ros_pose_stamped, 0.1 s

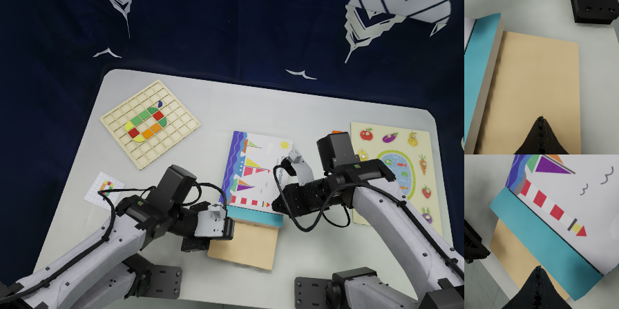R 176 -73 104, -6 64 -77, 34 -71 -61, 0. L 103 38 73, -10 -77 -64, -99 5 10, 0. Camera -13 22 793, 41 2 -91, 8 -100 1
right_pose: {position: {x: 0.1765, y: -0.0730, z: 0.1036}, orientation: {x: -0.924, y: -0.175, z: -0.030, w: 0.338}}
right_gripper: {position: 0.0000}
left_pose: {position: {x: 0.1030, y: 0.0382, z: 0.0728}, orientation: {x: 0.638, y: -0.641, z: 0.260, w: 0.338}}
left_gripper: {position: 0.0000}

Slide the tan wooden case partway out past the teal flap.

right_pose: {position: {x: 0.1768, y: -0.0640, z: 0.0978}, orientation: {x: -0.930, y: -0.175, z: -0.063, w: 0.317}}
left_pose: {position: {x: 0.1000, y: 0.0261, z: 0.0674}, orientation: {x: 0.620, y: -0.658, z: 0.277, w: 0.326}}
